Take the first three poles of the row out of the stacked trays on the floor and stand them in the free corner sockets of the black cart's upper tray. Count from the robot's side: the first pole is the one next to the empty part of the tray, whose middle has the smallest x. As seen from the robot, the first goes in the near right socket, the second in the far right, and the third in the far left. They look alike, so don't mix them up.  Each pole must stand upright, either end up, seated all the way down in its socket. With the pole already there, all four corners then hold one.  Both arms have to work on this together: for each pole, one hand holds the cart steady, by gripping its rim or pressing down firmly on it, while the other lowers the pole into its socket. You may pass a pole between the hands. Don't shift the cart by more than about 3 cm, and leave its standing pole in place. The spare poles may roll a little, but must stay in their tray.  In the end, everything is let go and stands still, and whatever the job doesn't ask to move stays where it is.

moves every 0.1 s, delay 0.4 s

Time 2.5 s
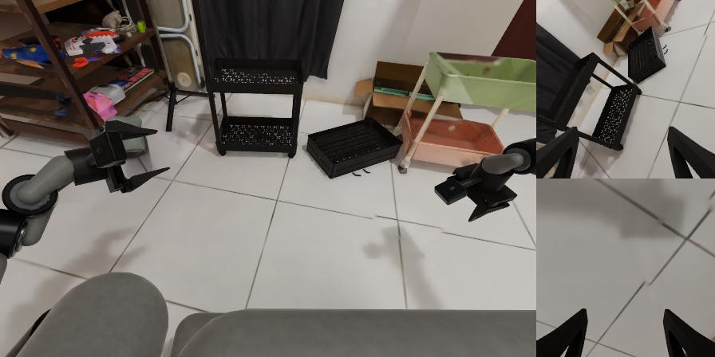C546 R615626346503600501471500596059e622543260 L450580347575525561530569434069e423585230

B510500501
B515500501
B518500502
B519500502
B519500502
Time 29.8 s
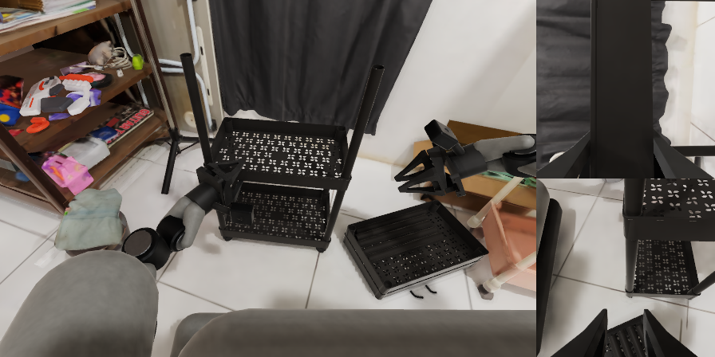C547 R571605344426567505507500600028e620536259 L484605360561502579499600497037e446608238

R531529503502493478500
R524532503503494478500
R517534503504494478500
R512536504504493478500
R511538502504493479500
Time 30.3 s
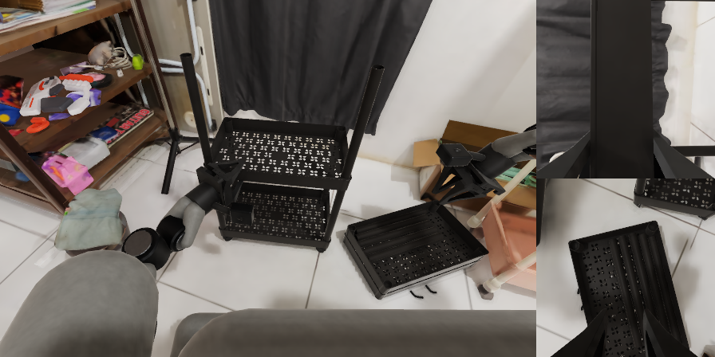C547 R596617345462593498492499600028e620539261 L484605360561502579499600497037e446608238

R511538501504493479500
R511539501504493479500
R510539502504493479500
R506542501502494483500
R504544499501496488500
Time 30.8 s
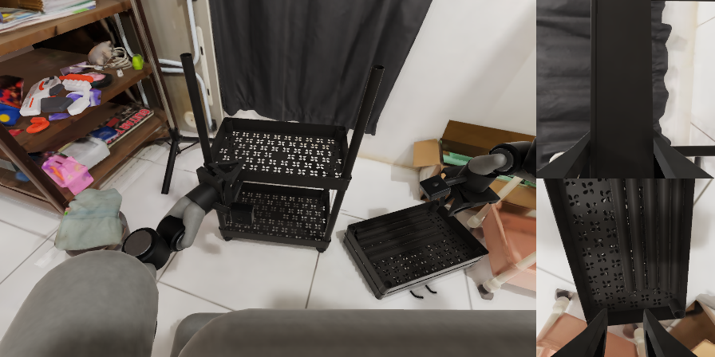C547 R608633347506600503479498598028e619548262 L484605360561502579499600497037e446608238

R503538497500499494500
R498533496
R496523499
R496517498
R496511497
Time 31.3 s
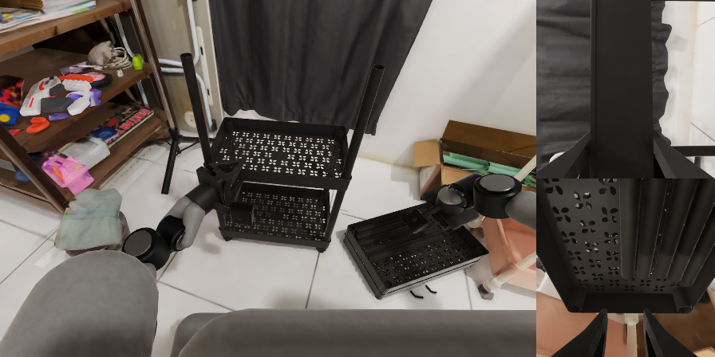C547 R613651349533594510469501595028e615561264 L484605360561502579499600497037e446608238

R496507497
R497506496
R497506497
R497506497
R497506496
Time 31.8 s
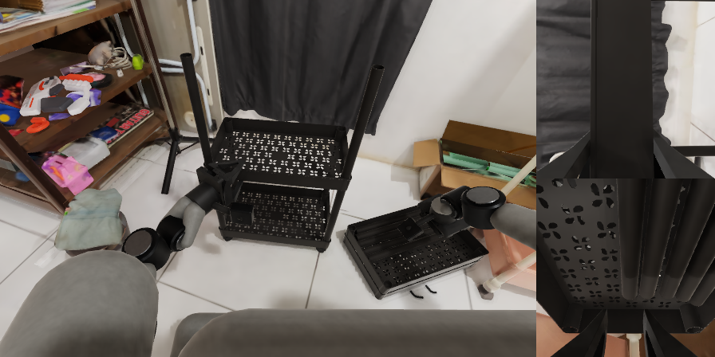C547 R613656350533594510471500596028e613566265 L484605360561502579499600497037e446608238

R497505497
R498503498
hold
hold
hold
hold
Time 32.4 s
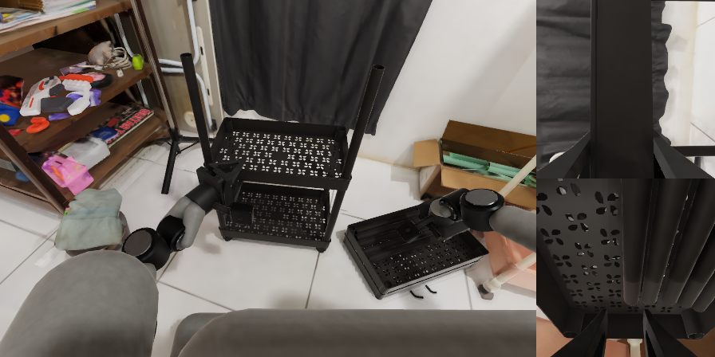C547 R613657349533594510470500595028e612567265 L484605360561502579499600497037e446608238

hold
R502507502
R504515504
R503518503
R499517503
R498514502
R499511502
R500509501
R500508501
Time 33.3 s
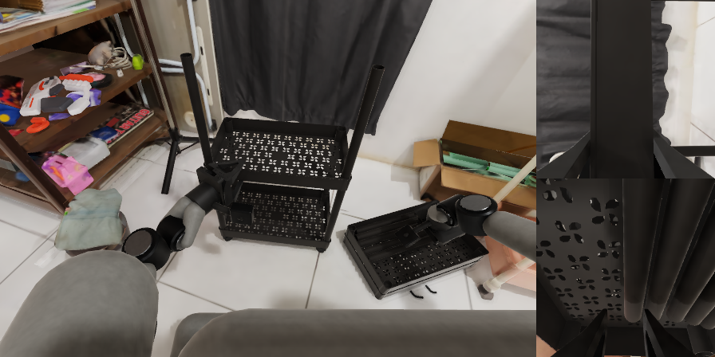C547 R614664349533594510470501595028e610571266 L484605360561502579499600497037e446608238

R501507500
R501506500
R501503501500500500472
R501501500500500500472
R502501499500501500484
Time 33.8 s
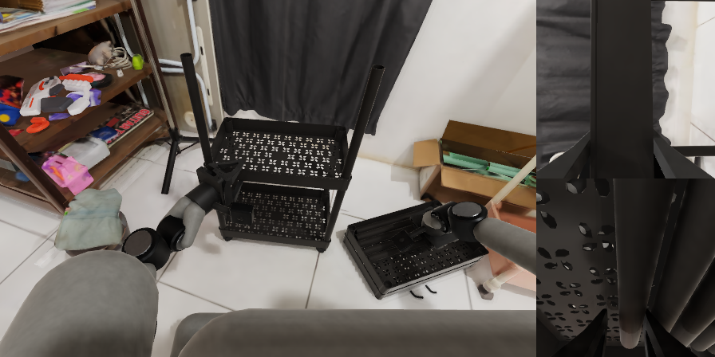C547 R613670349533594510470501595028e608574267 L484605360561502579499600497037e446608238

R502501499500501500484
R502501498500501500484
R502501499
R502501499
R502501499
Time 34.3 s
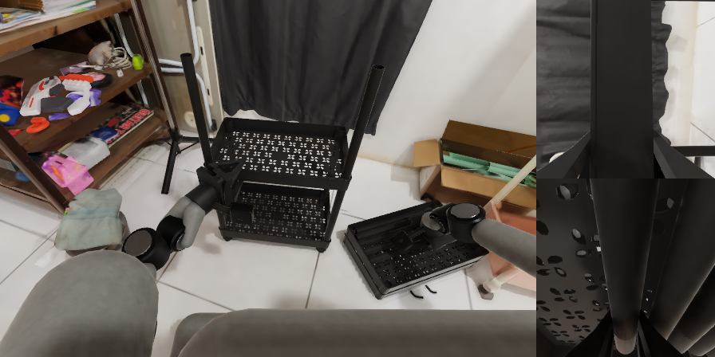C547 R613670350532594511469500595017e608574267 L484605360561502579499600497037e446608238

R501501498
R501501498
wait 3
R502493500
R504486500
R504470503499500501490
R504455509500501502490
R494441517500504509490
R486432523499507516490
R478430528499509520490
R472433526498509522490
R468437522497508523490
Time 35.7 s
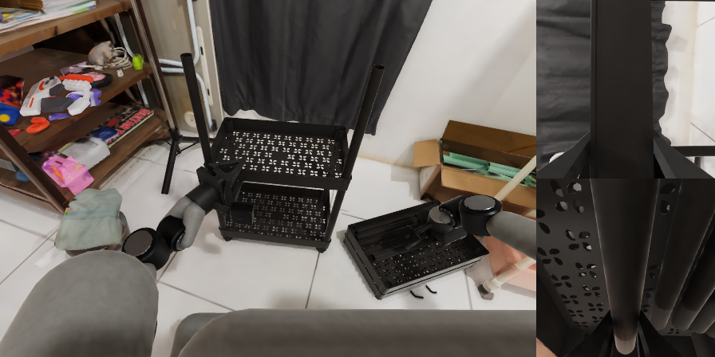C547 R612659348524597505473501596017e612567266 L484605360561502579499600497037e447608238

R469438522498509523490
R469439524499510522490
R466441524499509522490
R460445526500509520490
R457448529502509517490
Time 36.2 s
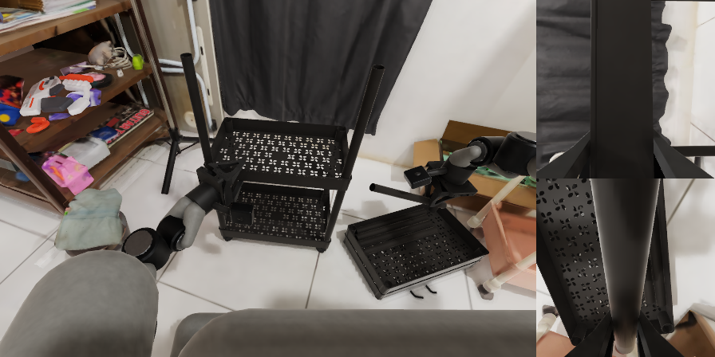C547 R599628358484599499492499600017e614557270 L484605360561502579499600497037e447608238

R452450529503508516490
R451449529504507516490e490492519
R451449529505507516490e489491519
R453448530505508515490
R452452528503508515490
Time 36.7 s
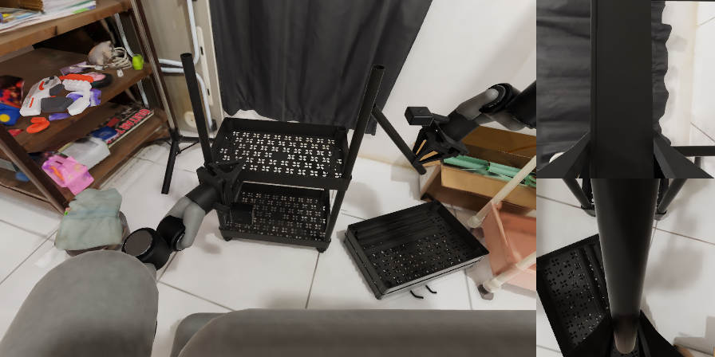C547 R581606371453588505511501599017e611555277 L484605360561502579499600497037e446608238

R451453528504508516490
R454462526504507513490
R457475522503505509490
R464493515502502505490
R470504509
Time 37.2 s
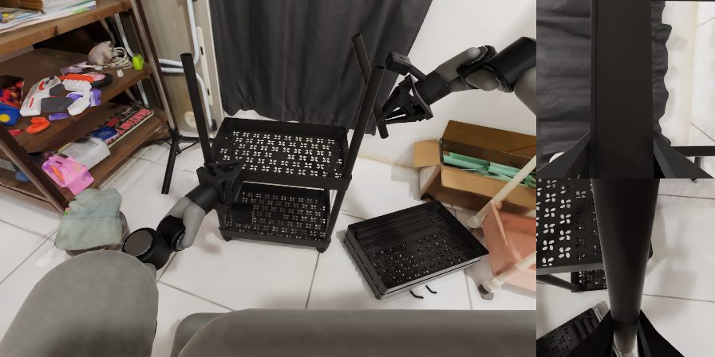C547 R557585384432571518527501596017e605555286 L484605360562502579499600497037e446608238

R482510504
R491509503
R497507502
R498508500
R497503500
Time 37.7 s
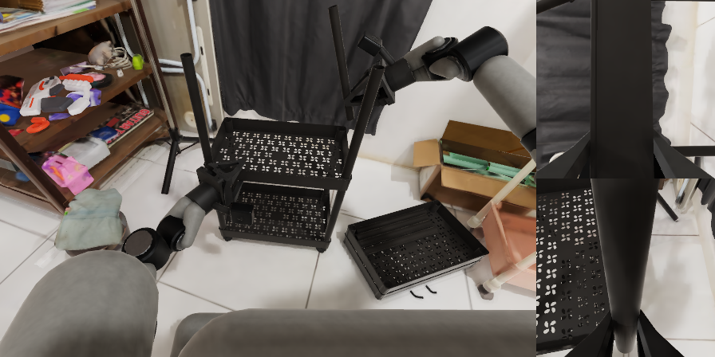C547 R542583391427564523531501595017e597559292 L484605360562502579499600497037e446608238

R497498501
R496495501
R496495501
R497495501
R497495501
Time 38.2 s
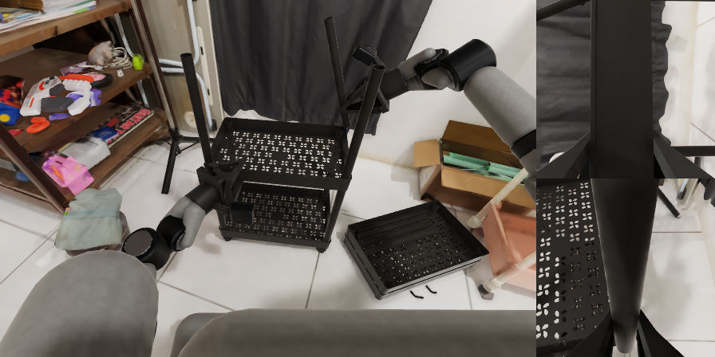C547 R542587392427565524532502595017e596561292 L484605360562502579499600497037e446608238

R498496500
R498496500
R499497501
R499498501
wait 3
R499504499
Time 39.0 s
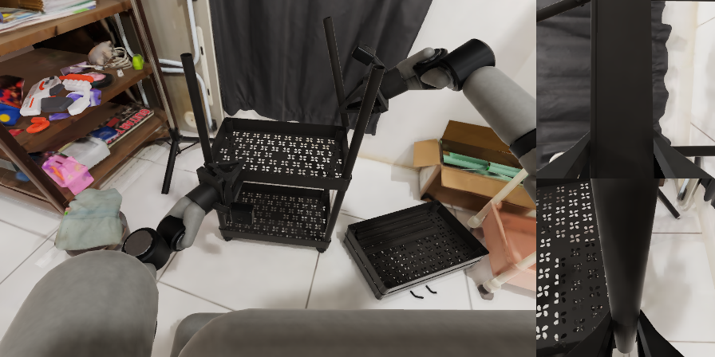C547 R542587392427565524532501595017e596561292 L484605360562502579499600497037e446608238

R497507498500499500490
R497510498
R498512498
R500513498
R501512499
R500510499
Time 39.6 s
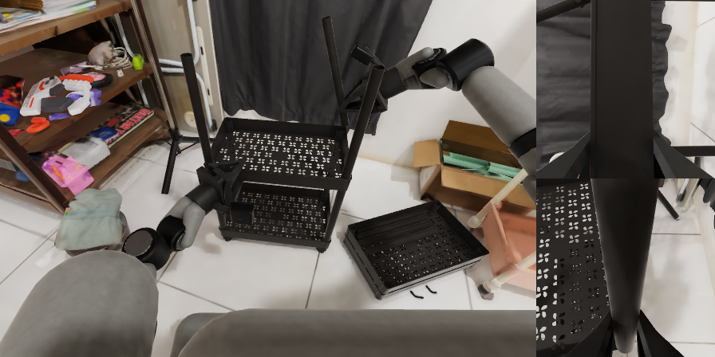C547 R541587392427565524531500595017e596561292 L484605360562502579499600497037e446608238

R499508500
R497506500
R497505500
R498504499
R499504499
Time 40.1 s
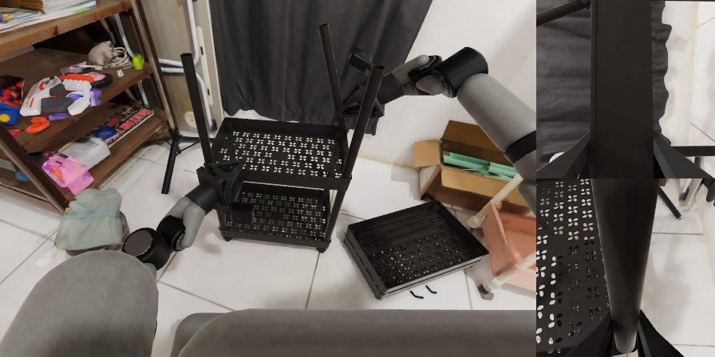C547 R540590392427565523530500595017e596562292 L484605360562502579499600497037e446608238

R499504498
R499504498
R499504498
R499504498
R499504499
R499503499
R499503499
R499502499
R500502499
R500502499
R500502499
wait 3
R501501498501500505490
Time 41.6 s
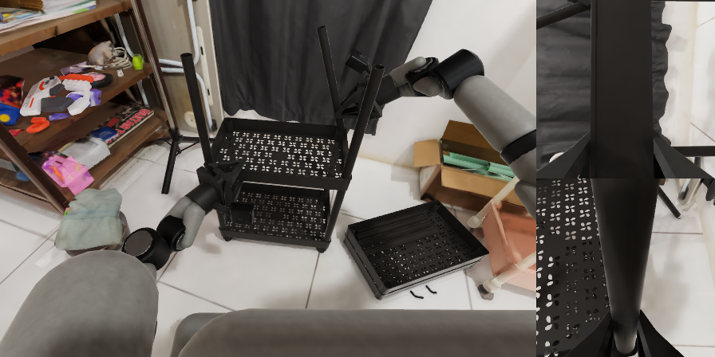C547 R540591392428565524531499595017e595564292 L484605360562502579499600497037e446608238

R503501498503499510490
R506502497504500514490
R507503496504500515490
R508505495504500515490
R508507495503500514490
R506511496501500510490
R504513497500500506490
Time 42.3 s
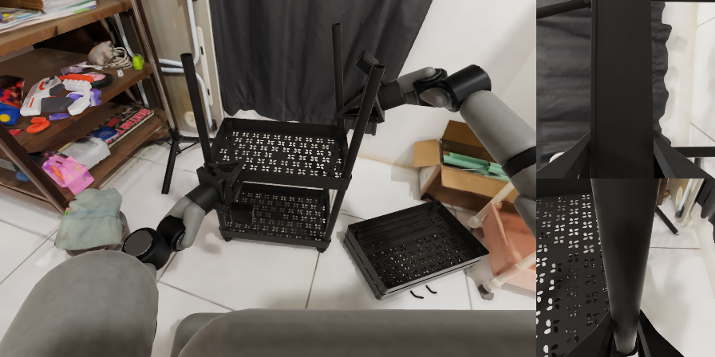C547 R542590392417550527531499595017e596569289 L484605360562502579499600497037e447608238

R503513498499500504490
R504516497497500502490
R502515498496500499490
R501515498496500496490
R501515497496500496490
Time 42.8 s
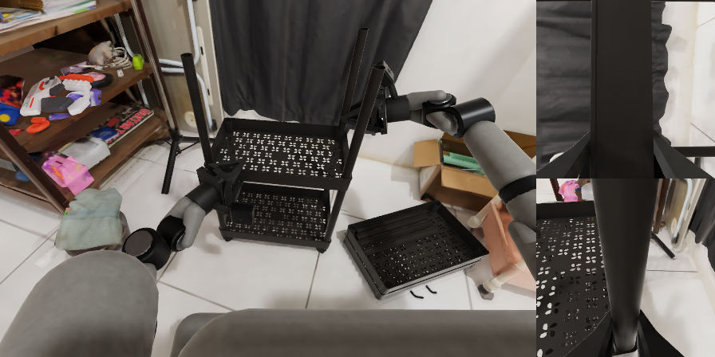C547 R544592391411534529530499595017e595576285 L484605360562502579500600497037e447608238

R502514497496500497490
R502514497496500497490
R502514497496500497490
R502514497496500498490
R503514496497500498490
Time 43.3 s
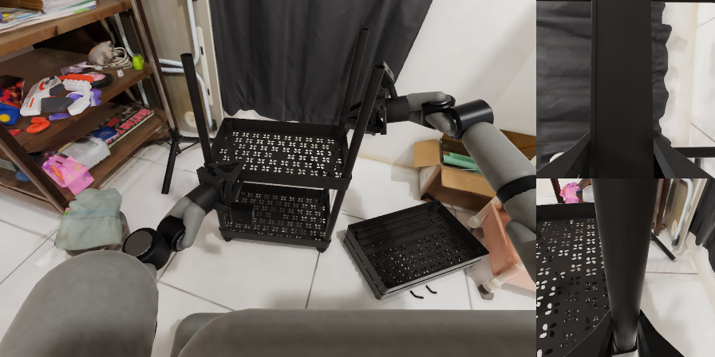C547 R543592391411534529530499595017e594576286 L484605360562502579500600497037e447608238

R503514496497500498490
R502514497497500498490
R502514497497500498490
R503514496497500498490
R503514496497500498490
R502514497497500498490
R502513497497500498490
R503513496497500498522
R503514496497500498522
R502513497497500499518
R505497503
R504491504
R505492504
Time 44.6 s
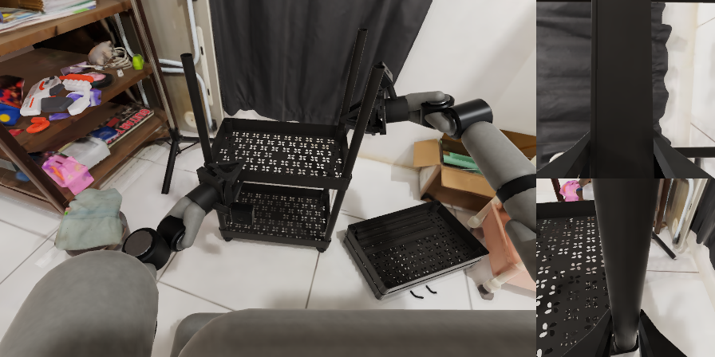C547 R542598390411537526529502596036e594576286 L484605360562502579500600497037e447608238

R503493503
R509488501
R516484498
R529490492501499497491
R537499487500498494491
R547511483499495487495
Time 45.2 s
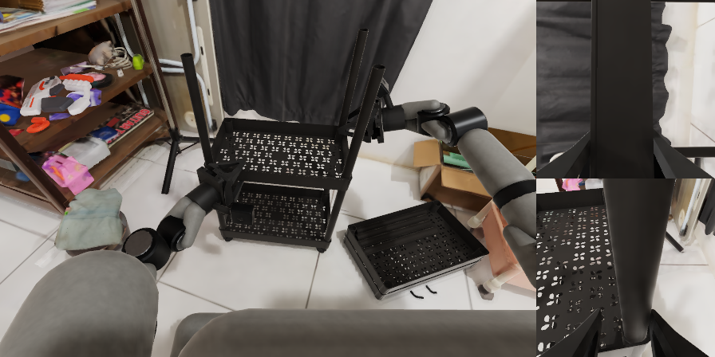C547 R544598390411537526530503595037e596576285 L484605360562502579500600497037e447608238

R551520480498491480500
R553524480498490476500
R550520481499490476500
R548520481498489477500
R549522481497489477500
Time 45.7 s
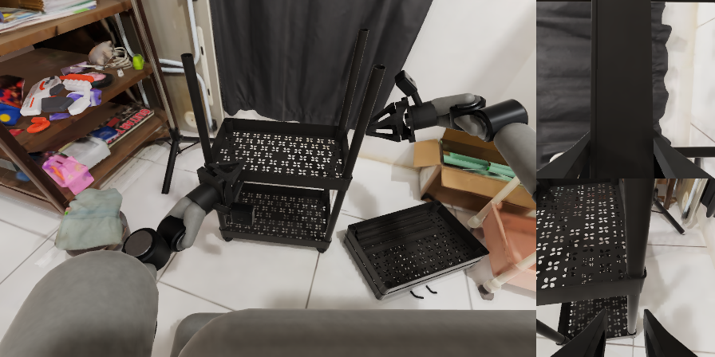C547 R564600383417553519523501597028e602570281 L484605360562502579500600497037e447608238

R545524481498490476500e510474497
R541523481500490476500e510475495
R535524485503491476500
R528527486504491476500
R515531484504490477500
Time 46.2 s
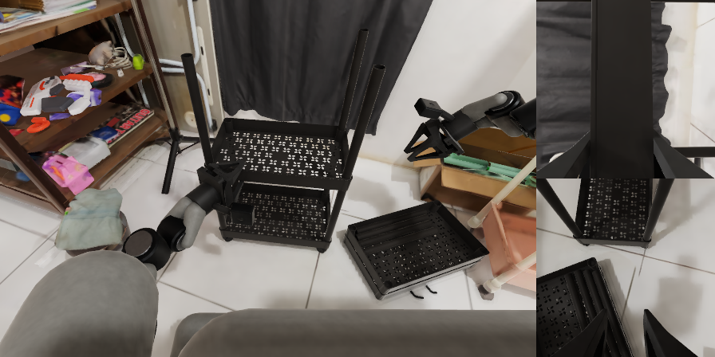C547 R588613372445583502504501600028e608561279 L484605360562502579500600497037e447608238

R512535483504490477500
R514537481503491477500
R517536481504491477500
R515535482504491477500
R514537482504491477500
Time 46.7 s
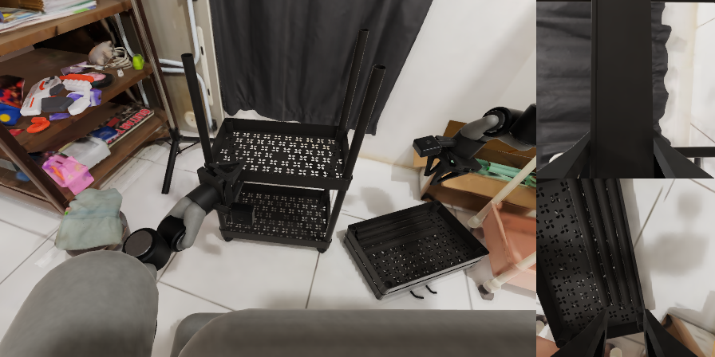C547 R602627364486599501487497599028e612555275 L484605360562502579500600497037e447608238

R510539484503493482500
R506540487502494486500
R501535494501496493500
R494532497
R496521499
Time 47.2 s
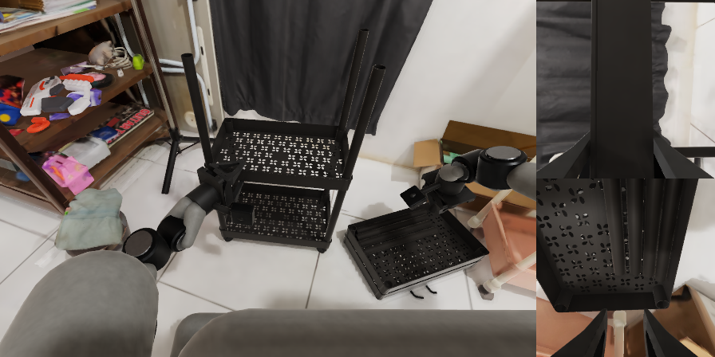C547 R612645356527596508473500596028e613558271 L484605360562502579500600497037e447608238

R495515499
R495509500
R495505499
R496503500
R496503500
